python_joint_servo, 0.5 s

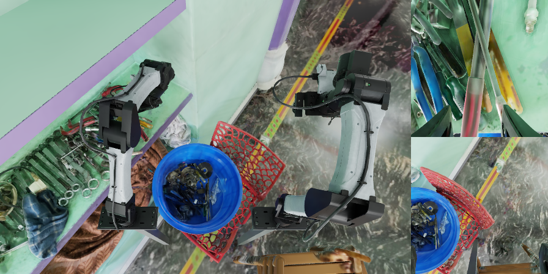R joints -13 76 99 -84 -6 -11, 273 -325 306, 47 0 -88, -1 -100 -1, 98. L joints -15 125 111 -84 -34 -56, 404 267 117, 3 57 -82, 63 -65 -43, 41. Camera -146 6 868, 49 -1 -87, 0 -100 1
right.servo_j([-0.233, 1.335, 1.722, -1.472, -0.109, -0.193])
right.gripper.move(0.098)
left.servo_j([-0.265, 2.184, 1.934, -1.466, -0.594, -0.981])
left.gripper.move(0.041)

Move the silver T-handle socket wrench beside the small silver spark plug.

left.servo_j([-0.097, 2.406, 2.262, -1.500, -0.558, -0.994])
left.gripper.move(0.028)
